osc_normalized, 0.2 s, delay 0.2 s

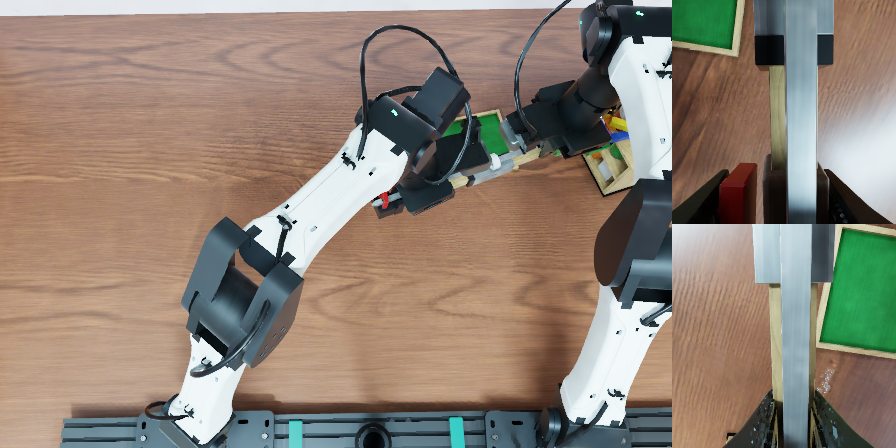R 409 -251 137, -6 19 -98, 93 36 1, 16. L 351 -79 125, 10 -31 -95, -94 -34 1, 36. Camera 22 31 905, 33 3 -94, 0 -100 -4

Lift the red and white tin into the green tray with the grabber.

[0.001, -0.001, 0.080, 0.000, 0.000, 0.000, 1.00, 0.003, -0.002, 0.070, 0.003, 0.006, 0.000, 0.32]
